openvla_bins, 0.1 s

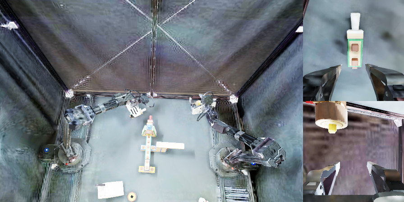R 276 -17 1197, -33 -68 65, -94 29 -18, 60. L -129 78 1288, -4 45 89, 48 80 -37, 47. Camera 1246, 2 -44 -90

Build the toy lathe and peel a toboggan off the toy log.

136 137 134 131 131 138 255 128 128 128 128 128 128 200
